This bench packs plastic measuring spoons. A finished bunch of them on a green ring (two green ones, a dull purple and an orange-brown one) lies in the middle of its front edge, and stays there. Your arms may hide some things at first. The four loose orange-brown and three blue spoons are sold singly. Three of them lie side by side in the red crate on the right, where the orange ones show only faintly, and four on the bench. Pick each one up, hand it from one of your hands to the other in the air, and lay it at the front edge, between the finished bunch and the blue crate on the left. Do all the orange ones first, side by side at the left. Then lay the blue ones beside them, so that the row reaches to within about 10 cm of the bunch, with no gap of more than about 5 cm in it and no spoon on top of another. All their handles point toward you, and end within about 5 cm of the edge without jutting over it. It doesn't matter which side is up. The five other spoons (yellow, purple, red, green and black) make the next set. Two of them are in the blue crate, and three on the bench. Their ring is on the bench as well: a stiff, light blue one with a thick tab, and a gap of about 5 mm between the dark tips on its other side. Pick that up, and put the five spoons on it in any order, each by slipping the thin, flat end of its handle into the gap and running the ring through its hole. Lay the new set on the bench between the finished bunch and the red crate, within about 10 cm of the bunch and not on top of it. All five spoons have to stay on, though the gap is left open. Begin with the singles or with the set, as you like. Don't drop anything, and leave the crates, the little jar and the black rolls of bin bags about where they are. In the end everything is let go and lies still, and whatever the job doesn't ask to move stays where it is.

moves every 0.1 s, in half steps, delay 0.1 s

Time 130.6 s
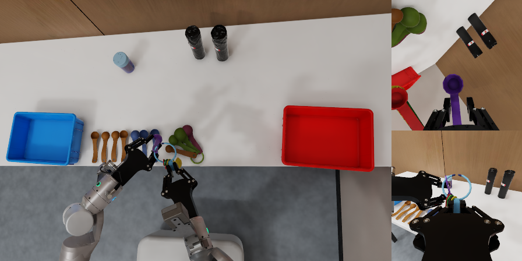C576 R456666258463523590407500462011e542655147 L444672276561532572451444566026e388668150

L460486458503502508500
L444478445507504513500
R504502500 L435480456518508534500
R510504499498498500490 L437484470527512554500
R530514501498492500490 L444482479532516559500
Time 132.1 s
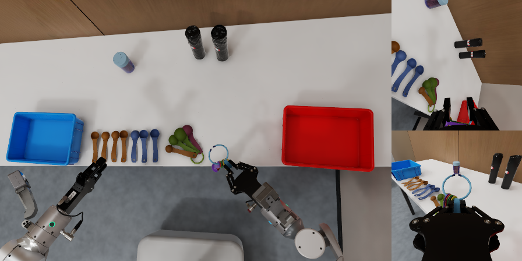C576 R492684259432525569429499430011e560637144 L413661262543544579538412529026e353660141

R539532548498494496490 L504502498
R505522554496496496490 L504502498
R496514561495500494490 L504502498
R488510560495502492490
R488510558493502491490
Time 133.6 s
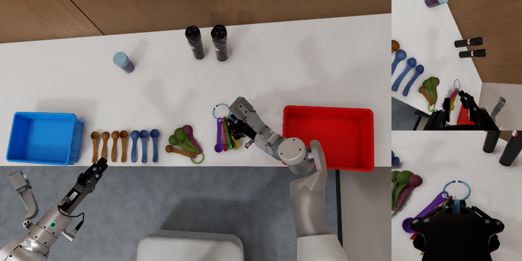C576 R492704296444565551432499426011e536638184 L414661262543544579538412529026e353660141

R496534522486502483490
R496524517491500489490
R502522504493500493490
R506520497495500494490
R504508498498500498514
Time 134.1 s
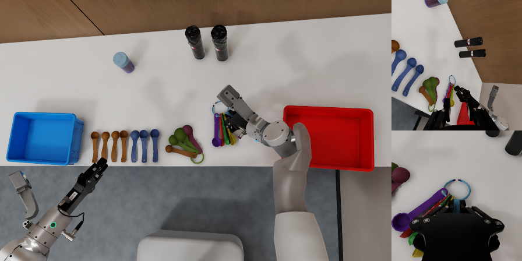C576 R491710300451575545432500427011e524633194 L414661262543544579538412529026e353660141

R504502500500502498512
R502500500500502500510
hold
hold
hold
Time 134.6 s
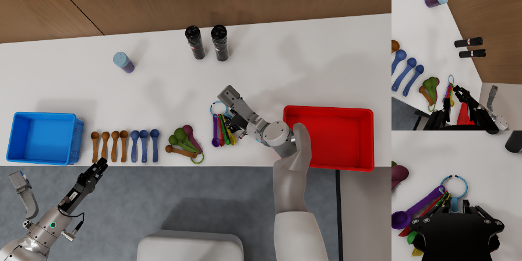C576 R492711300452575545432500427022e524633194 L414661262543544579538412529026e353660141

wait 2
R502498500
R506484495
R509472493
R517452488
R520438482
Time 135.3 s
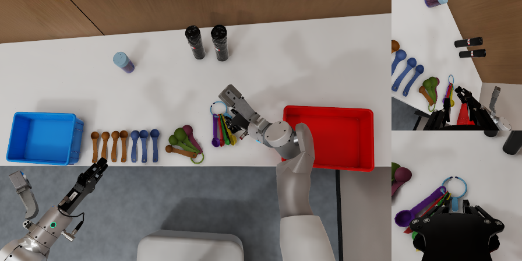C576 R493707298452575544431499427022e529633192 L414661262543544579538412529026e353660141

R530420475
R535410468
R535416470
R529428473
R518450482
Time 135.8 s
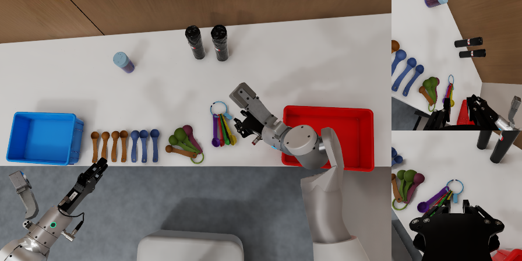C576 R500687292452575545431499427022e544630184 L414661262543544579538412529026e353660141

R513466491
R504482496
R502490500
R500496500
hold
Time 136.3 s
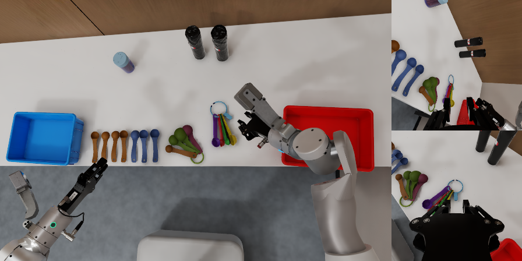C576 R502682290452575545432499427022e548628181 L414661262543544579538412529026e353660141

hold
hold
hold
hold
hold
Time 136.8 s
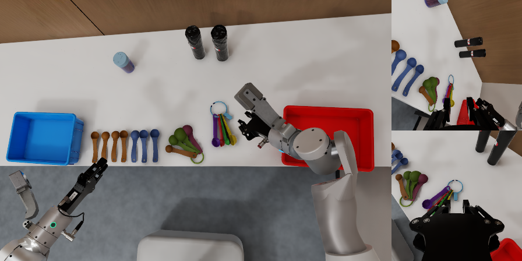C576 R503682290452575545432499427022e548628181 L414661262543544579538412529026e353660141

hold
hold
hold
hold
hold
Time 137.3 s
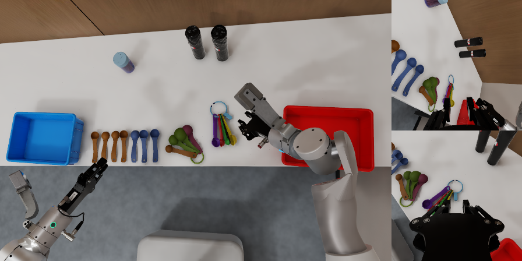C576 R503682290452575545432499427022e548628181 L414661262543544579538412529026e353660141

done
